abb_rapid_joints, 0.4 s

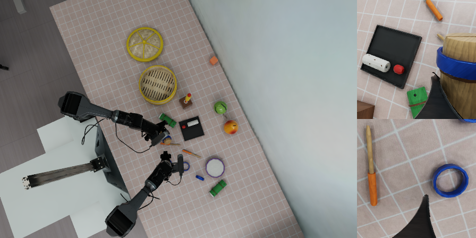R joints 24 104 -70 0 60 48, 307 -158 66, -1 0 -100, -39 -92 0, 62. L joints -38 106 -74 -10 27 51, 361 -11 107, 39 -42 -82, -92 -23 -32, 38. Camera 407 -88 1199, 5 11 -99, 91 -42 0
T_ROB_R: MoveAbsJ [23.6,104.4,-69.6,0.2,60.1,47.7], vmax, fine, tool0;
T_ROB_R: g_MoveTo 62.3;
T_ROB_L: MoveAbsJ [-38.1,106.0,-73.8,-10.2,27.2,50.6], vmax, fine, tool0;
T_ROB_L: g_MoveTo 37.9;

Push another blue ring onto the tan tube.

T_ROB_R: MoveAbsJ [23.2,104.5,-69.2,0.0,59.6,47.5], vmax, fine, tool0;
T_ROB_R: g_MoveTo 62.8;
T_ROB_L: g_MoveTo 32.4;
